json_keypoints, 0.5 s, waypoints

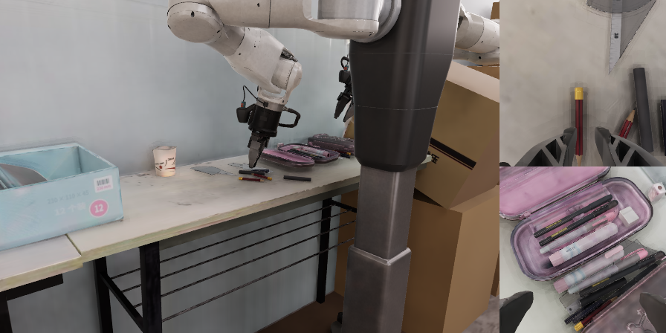R 281 -283 142, 28 37 -89, 80 -60 0, 82. L 298 135 50, 23 12 -96, 47 -88 0, 15. Camera -405 869 315, 68 -69 -26, -71 -70 1
{"right": {"points": [247.4, -326.8, 248.5, 240.2, -251.7, 142.1, 321.8, -313.6, 142.2]}, "left": {"points": [270.4, 119.7, 165.7, 306.5, 119.3, 50.0, 290.3, 150.0, 50.0]}}

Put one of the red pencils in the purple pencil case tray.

{"right": {"points": [247.3, -327.0, 248.4, 240.2, -251.8, 142.0, 321.7, -313.8, 142.1]}, "left": {"points": [268.8, 126.4, 130.0, 303.9, 125.8, 13.9, 287.3, 156.7, 14.0]}}
